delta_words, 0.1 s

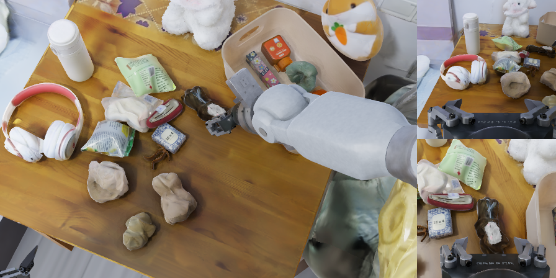R 27 1073 463, -32 86 39, 76 -2 65, 76. L -355 968 173, 24 58 78, 96 0 -29, 102. Camera 1156, 0 94 35, 100 0 0

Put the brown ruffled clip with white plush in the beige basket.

R left 2 down 7 away 5 tipaway 0 open 1
